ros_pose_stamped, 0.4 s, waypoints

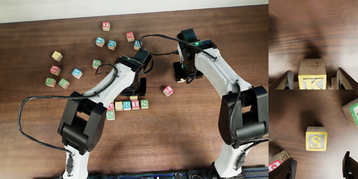R 392 -174 70, 9 1 -100, 9 -100 0, 59. L 344 32 34, 0 -1 -100, -7 -100 1, 53. Camera 47 15 902, 34 2 -94, -5 -100 -4
right_pose: {position: {x: 0.3924, y: -0.1740, z: 0.0699}, orientation: {x: -0.998, y: -0.046, z: -0.044, w: 0.001}}
right_gripper: {position: 0.0594}
left_pose: {position: {x: 0.3445, y: 0.0322, z: 0.0336}, orientation: {x: 0.999, y: -0.037, z: 0.000, w: 0.003}}
left_gripper: {position: 0.0530}

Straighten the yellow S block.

right_pose: {position: {x: 0.3925, y: -0.1740, z: 0.0699}, orientation: {x: -0.998, y: -0.046, z: -0.044, w: 0.001}}
right_gripper: {position: 0.0592}
left_pose: {position: {x: 0.3398, y: 0.0348, z: 0.0269}, orientation: {x: 0.999, y: -0.036, z: -0.010, w: -0.001}}
left_gripper: {position: 0.0492}
